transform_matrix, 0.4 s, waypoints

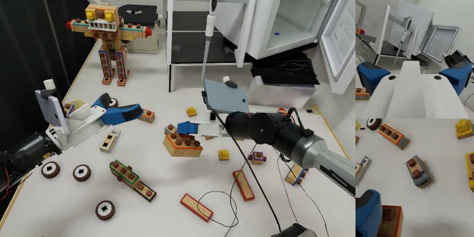R 310 -75 157, 57 51 -64, 28 -86 -43, 18. L 308 79 274, 69 -71 13, -68 -58 45, 91. Camera -136 -16 705, 66 -5 -75, -3 -100 5
right matrix: 0.771 0.278 0.573 0.310 -0.070 -0.857 0.510 -0.075 0.633 -0.434 -0.641 0.157; gripper: 0.018
left matrix: 0.248 -0.680 0.690 0.308 0.396 -0.579 -0.713 0.079 0.884 0.450 0.126 0.274; gripper: 0.091

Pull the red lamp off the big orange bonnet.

right matrix: 0.892 -0.080 0.446 0.281 -0.368 -0.702 0.610 -0.061 0.264 -0.708 -0.655 0.200; gripper: 0.000
left matrix: 0.584 -0.662 0.471 0.184 0.290 -0.372 -0.882 0.031 0.758 0.651 -0.025 0.231
